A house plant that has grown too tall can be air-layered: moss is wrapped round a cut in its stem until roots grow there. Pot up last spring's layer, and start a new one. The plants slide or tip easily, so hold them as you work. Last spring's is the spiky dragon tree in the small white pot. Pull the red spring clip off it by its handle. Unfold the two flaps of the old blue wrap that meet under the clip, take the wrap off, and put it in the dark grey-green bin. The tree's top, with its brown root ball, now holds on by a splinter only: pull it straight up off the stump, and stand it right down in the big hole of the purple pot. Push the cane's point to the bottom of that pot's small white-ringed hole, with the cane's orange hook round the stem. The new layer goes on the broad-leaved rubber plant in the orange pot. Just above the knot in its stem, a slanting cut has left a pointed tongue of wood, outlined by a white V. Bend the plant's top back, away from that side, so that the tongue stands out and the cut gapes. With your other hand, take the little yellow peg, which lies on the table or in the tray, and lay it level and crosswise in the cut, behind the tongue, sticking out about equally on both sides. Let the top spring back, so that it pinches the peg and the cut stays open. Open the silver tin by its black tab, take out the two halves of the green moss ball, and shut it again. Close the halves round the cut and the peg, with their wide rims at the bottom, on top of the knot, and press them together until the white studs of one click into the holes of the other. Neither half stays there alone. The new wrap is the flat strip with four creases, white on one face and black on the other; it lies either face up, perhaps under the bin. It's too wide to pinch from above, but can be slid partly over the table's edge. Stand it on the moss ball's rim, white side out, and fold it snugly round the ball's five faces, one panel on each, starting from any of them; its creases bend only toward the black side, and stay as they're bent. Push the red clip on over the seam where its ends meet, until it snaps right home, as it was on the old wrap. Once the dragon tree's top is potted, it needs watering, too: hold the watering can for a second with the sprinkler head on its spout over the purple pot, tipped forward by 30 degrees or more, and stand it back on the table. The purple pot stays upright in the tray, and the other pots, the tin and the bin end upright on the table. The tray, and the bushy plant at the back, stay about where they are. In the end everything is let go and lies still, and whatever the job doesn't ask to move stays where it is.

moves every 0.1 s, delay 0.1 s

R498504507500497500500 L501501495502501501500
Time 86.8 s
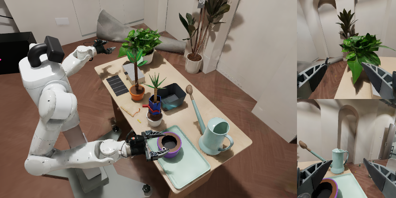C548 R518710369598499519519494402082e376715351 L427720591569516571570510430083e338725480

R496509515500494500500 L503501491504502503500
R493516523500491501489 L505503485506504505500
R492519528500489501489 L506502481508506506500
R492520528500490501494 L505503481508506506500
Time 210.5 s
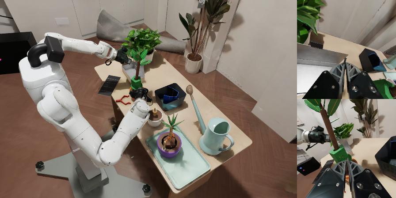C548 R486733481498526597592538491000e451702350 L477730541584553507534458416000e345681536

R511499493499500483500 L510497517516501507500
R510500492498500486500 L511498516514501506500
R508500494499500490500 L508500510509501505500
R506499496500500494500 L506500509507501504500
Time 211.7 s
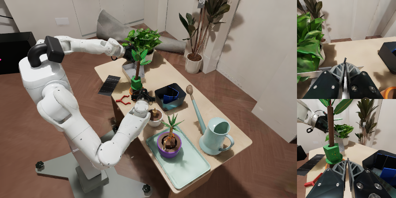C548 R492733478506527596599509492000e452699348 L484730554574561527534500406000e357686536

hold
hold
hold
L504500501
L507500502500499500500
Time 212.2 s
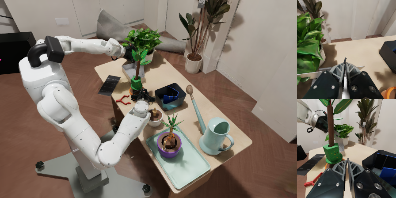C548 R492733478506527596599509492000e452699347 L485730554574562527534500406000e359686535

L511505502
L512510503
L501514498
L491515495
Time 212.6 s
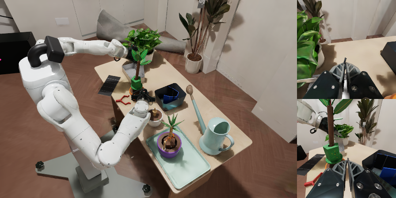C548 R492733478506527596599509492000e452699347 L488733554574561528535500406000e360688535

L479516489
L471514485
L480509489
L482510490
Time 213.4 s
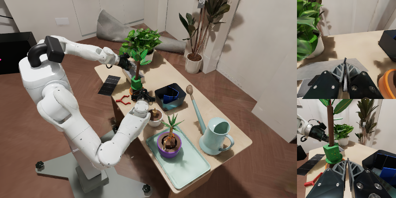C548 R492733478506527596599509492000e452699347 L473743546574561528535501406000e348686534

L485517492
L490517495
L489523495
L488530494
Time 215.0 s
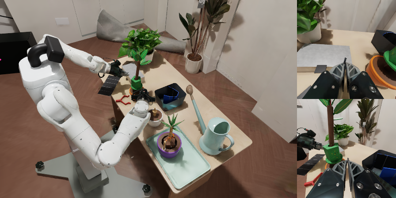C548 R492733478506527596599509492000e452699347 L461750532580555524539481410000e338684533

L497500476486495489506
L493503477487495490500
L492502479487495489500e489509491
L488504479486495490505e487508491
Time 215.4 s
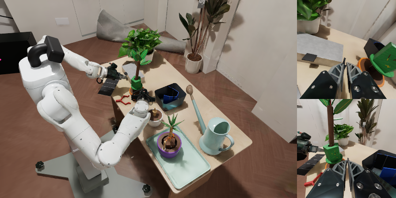C548 R492733478506527596599509492000e452699347 L459750524586546521541460418004e335685531

L485503483487493490506
L482503483487494489507
L479506481486494490500
L475507483487494491506
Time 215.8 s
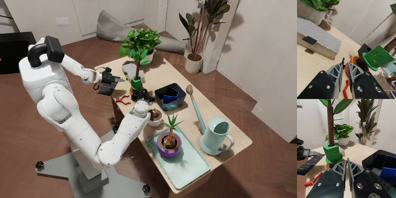C548 R492733478506527596599509492000e452699347 L452751517592534521539436434010e329687527

L473506482487494490500
L469508483487494491507
L467509482487495492506
L476508488492497495500
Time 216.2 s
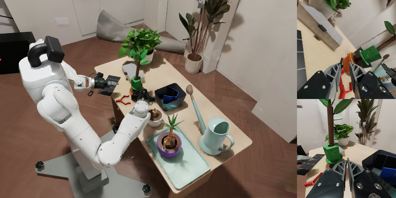C548 R492733478506527596599509492000e452699347 L440752509594524523533419451019e323688523

L477508489493496496506e482505483
L472507487491495494506e477507477
L470509487491494495500
L471510488492493495500
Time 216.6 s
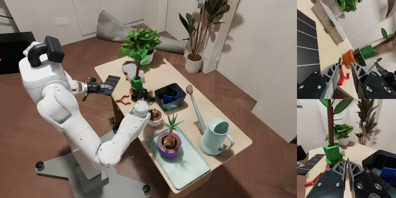C548 R492733478506527596599509492000e452699347 L430755504594520526529412463025e316690516

L471511486491493495500
L470514486492493496500e476508465
L471515488492491495500e475511455
L469518491492489494500
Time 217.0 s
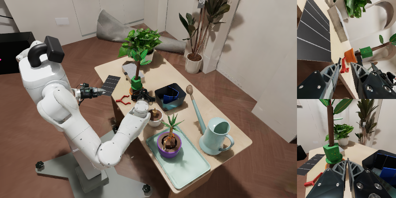C548 R492733478506527596599509492000e452699347 L418760498593516534524406478025e309693504

L478514494495492496500
L481515498495490496500
L480516500494487492500e493514452
L485514499496492496500e494509463
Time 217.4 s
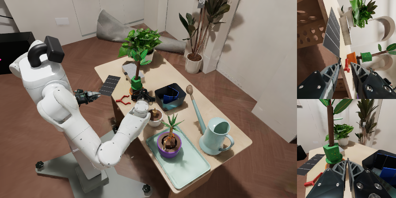C548 R492733478506527596599509492000e452699347 L411764496589511544518402488025e305697491

L488512507497491496500
L490510511497489493500
L490511507497491495500
L494507509498493495500
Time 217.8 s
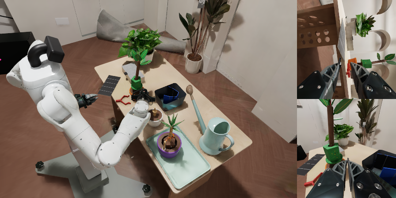C548 R492733478506527596599509492000e452699347 L405770498582507557511401496025e305702477

L495506510499494495500
L496505509499494496500
L496504508499495497500
L498503507499496497500
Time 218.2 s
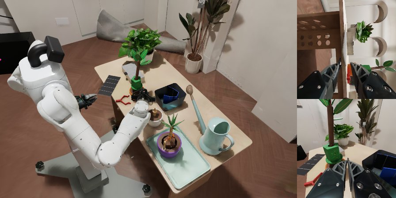C548 R492733478506527596599509492000e452699347 L404771501578503562505400498025e307705472

L498503507500496497500
L497503507500496497500
L497503506499497498500
L499501504
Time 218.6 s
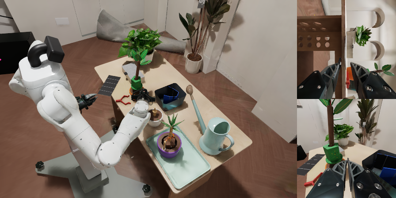C548 R492733478506527596599509492000e452700347 L403773503575501566501400500025e309707470

hold
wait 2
Re492511503
Re482523507
Re477528510
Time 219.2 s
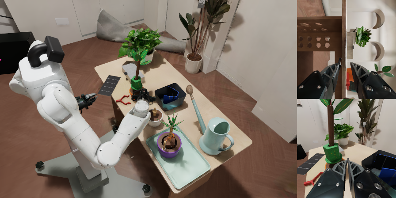C548 R492732478505528596599508492000e449703349 L403773504574500567501400500025e309707469

Re476528512
R500503499e473529515
R501504497e470531519
R502504496e468531522
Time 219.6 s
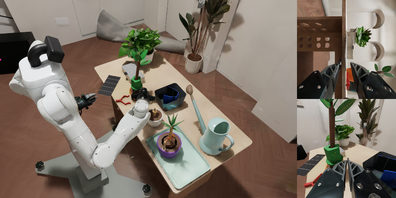C548 R491732479504526596600508493000e442712353 L403773504574500567501400500025e309707469

R503505495e467529524
R503505495e467528527
R504505494e467526531
R503505494e468523533
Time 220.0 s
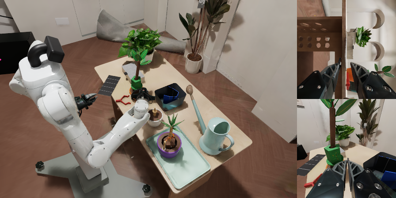C548 R491731479504526596600507494000e433720361 L403773504574500567501400500025e309707469

R503505495e469520536
R502505495e470518539
R502505496e471515541
R501506496
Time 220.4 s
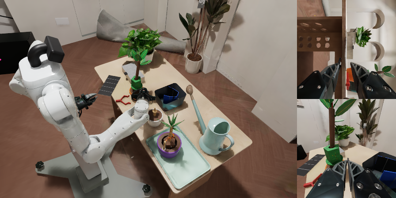C548 R492731479505526596600507493000e426725370 L403773504574500567501400500025e309707469

R500505496
R500507496
R500504498
R500503498
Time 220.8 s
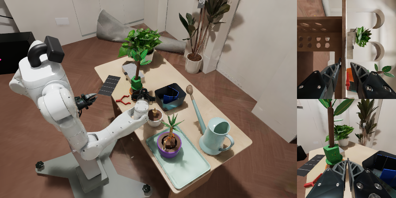C548 R492732478505526596599509492000e422727375 L403773504574500567501400500025e309707469

R500503498
R500502499
hold
hold
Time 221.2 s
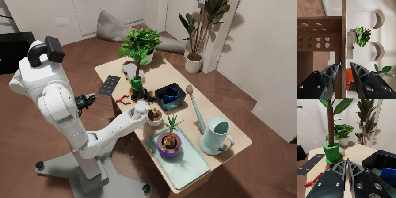C548 R492733478506527596599509492000e421727376 L403773504574500567501400500025e309707469

hold
hold
L501500502
L502501504
L503501508
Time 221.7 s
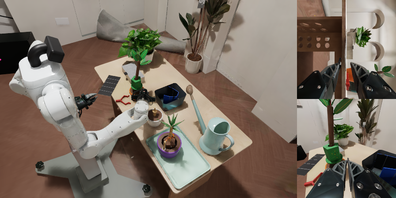C548 R492733478506527596599509492000e421727376 L403773505574500567500400500025e309708470

L504502511
L505502513
L506501514
L505501513
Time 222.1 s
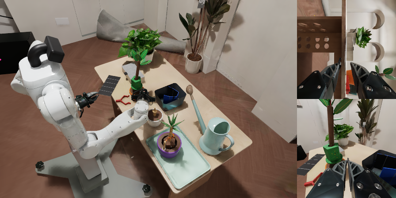C548 R492733478506527596599509492000e421727376 L405773510574500567500400500025e310709472

L505501513
L505500512
L504500512
L503501509
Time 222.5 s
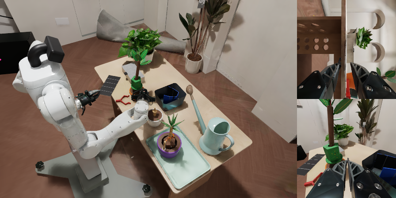C548 R492733478506527596599509492000e421727376 L407773515574500567500400500025e311709474

L502501506
L501501503500501500490
L500501501500501500490
L499501500500500501494
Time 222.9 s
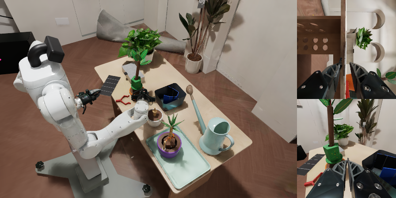C548 R492733478506527596599509492000e421727376 L408773516575500567500400500019e311710475

hold
hold
hold
L500501500500500500485
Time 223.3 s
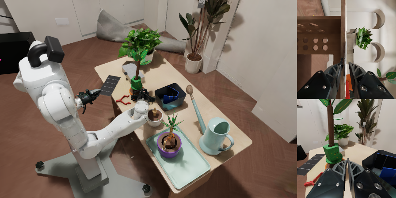C548 R492733478506527596599509492000e421727376 L408773516574500567500400500015e311709475

L500501500500500500485
hold
hold
hold
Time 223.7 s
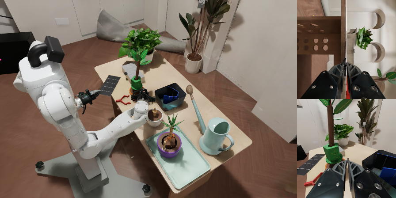C548 R492733478506527596599509492000e422727377 L408773516574500567500400500003e311709475

hold
R505500502500499499500
R509500504499498499500
R517498507499496498500
R523497510500495497500
R529498511500495496500 L500497500
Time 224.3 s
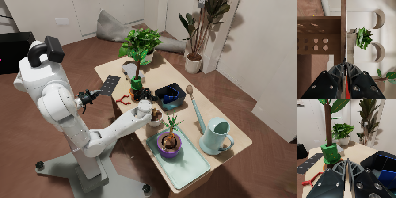C548 R497733480501528596600507497000e429725379 L408773516574500567500400500003e311709475

R530498511500495497500 L500495500
R532499509501496497500 L500489500
R532501508502496497500 L500484501501500500498
R530503504502497498500 L501477501506501501498
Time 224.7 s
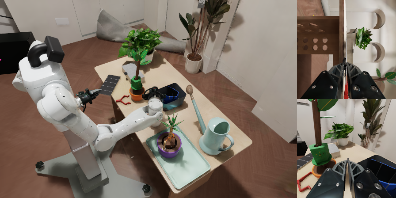C548 R509735484496527596600502504000e441719384 L408770516574500567500400500003e310708476

R529504501502498498500 L502474500510501502498e492492498
R522502500 L503472500514501502498e494494498
R516501499501499499500 L504470501516501503498
R508499500 L506469500517502505498
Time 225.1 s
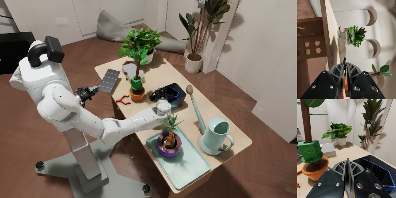C548 R517736484494525597600500507000e449714388 L410758516576490564504402480003e307705477

R504499500 L507469501517502506498
R501498501 L509469500516503506498e493491503
L511469500516503507498e492491501
L511470504516501508498
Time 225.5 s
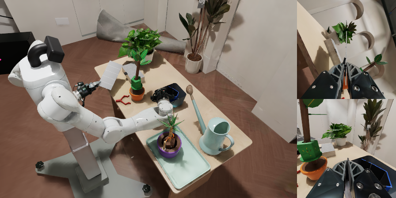C548 R518736484494525597600500507000e450713389 L413746515580483558513411457003e305701481

L515470504515503509498
L518471502514504510498e494488512
L519473500514504510498e493490501
L519475504513503510498
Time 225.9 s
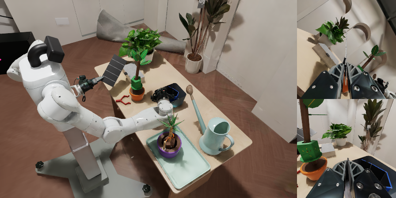C548 R518736484493524597600500507000e450713389 L420736516585484550523425438003e303697486

L522476503512505511498
L524478503512506511498e497495501
L525480503512506511498e499499500
L524482507512505511498
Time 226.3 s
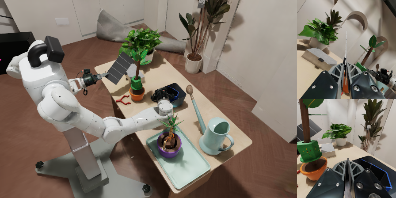C548 R518736484493524597600500507000e450713389 L430729517591493541529442424003e302694490

L527482504513508510498
L528484505513508510498
L529487506513508510498
L528488508513508509498
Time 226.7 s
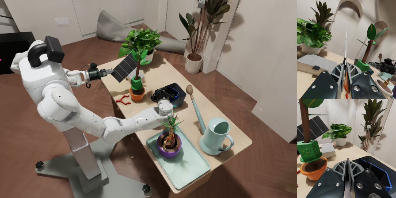C548 R518736484493524597600500507000e450713389 L440725518595502530528460413003e305694497

L527489511513508510498
L526491514513507511498
L524492516512507510498e517498524
L514494511507504506498e510500512
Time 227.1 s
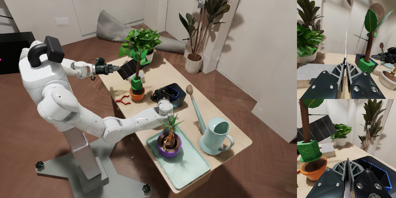C548 R518736484493524597600500507000e450713389 L452723523597515519521483404003e312692510

L510495512506503506498
L511498512506504510498
L510495513506504508498
L508495510505504508498
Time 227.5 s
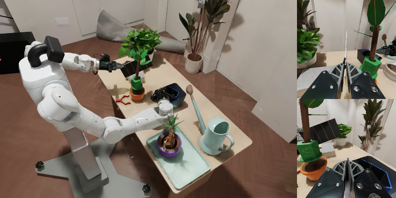C548 R518736484493524597600500507000e451713389 L456722527596525516518492402003e317690517

L507498508503504509498
Re502499495 L507495508503504508498
Re502499495 L505497506502503506498
R501501498 L505496505502503507498
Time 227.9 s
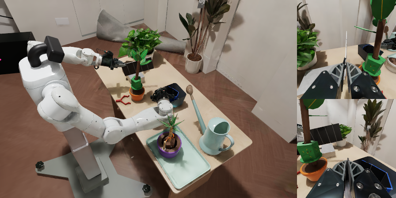C548 R518736484493524597600500507000e451712388 L458722530593536512513497401003e321685523

L505498505501504510498
L506496505501504508498
L504497504501503506498
L503499502501503506498
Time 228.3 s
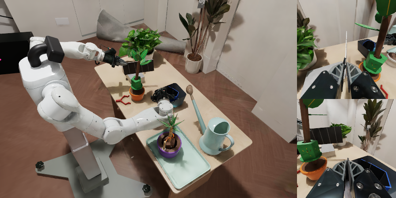C548 R518736484493524597600500507000e451712388 L460722532588548507508499400003e325682527

L502498502501502503498
L501498502
hold
hold
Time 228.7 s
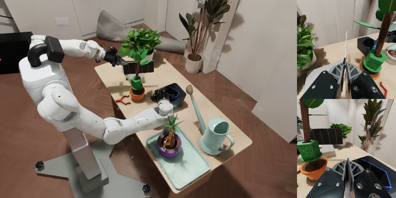C548 R518736483493524597600500507000e451712388 L460722532586550506507500400003e327680529

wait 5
L503500499500503500498
L507500497500505500498
L512500497500510500498
L516501494500515500498
L518501497501515500498
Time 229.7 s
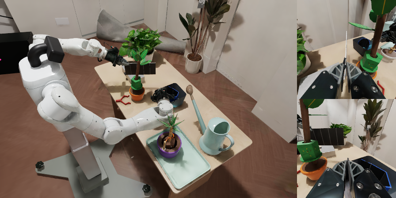C548 R518736483493524597600500507000e451712388 L465721530587550492491500400003e331681531

L519500495500516500498
L519499495500517501498
L518499496501516501498
L517498495501516500498
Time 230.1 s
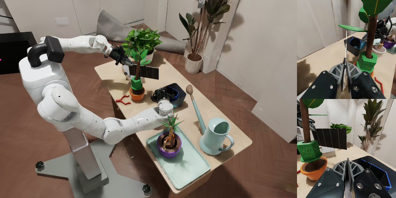C548 R518736483493524597600500507000e451712388 L472721527581551471466501406003e341686533

L515497495500516500498
L510498498500509500498
L509498499500509501498
L508499495500513501498
